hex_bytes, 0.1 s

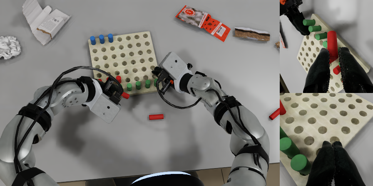R 47 940 401, -70 50 51, 59 -1 81, 0. L -58 879 316, 61 76 24, -54 62 -57, 12. Camera 963, 0 94 34, 100 0 0

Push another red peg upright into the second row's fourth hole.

7F78097FF800800800FFF7DA7BB8017827968A9FFF
